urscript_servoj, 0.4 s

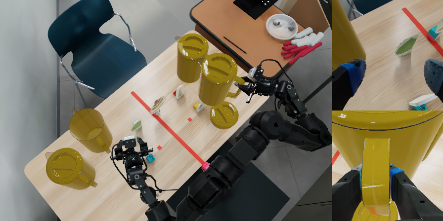R joints -64 32 67 127 71 36 -33, 205 -286 333, 85 27 -45, 31 -95 2, 9. L joints 0 -50 -4 107 -52 -21 44, 352 195 274, 74 -42 -52, -53 -85 -7, 59. Camera 24 312 1415, 26 -26 -93, -71 -71 0
servoj([-1.1096, 0.5622, 1.1718, 2.2134, 1.2471, 0.6244, -0.5694]) # right
rq_move(229) # right
servoj([-0.0028, -0.8790, -0.0664, 1.8691, -0.8992, -0.3699, 0.7668]) # left
rq_move(92) # left

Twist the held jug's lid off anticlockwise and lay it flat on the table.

servoj([-1.0333, 0.6787, 1.0265, 2.2885, 1.2357, 0.6079, -0.5840]) # right
rq_move(255) # right
servoj([-0.0931, -0.9122, -0.0037, 1.8957, -0.9679, -0.4161, 0.8488]) # left
rq_move(95) # left
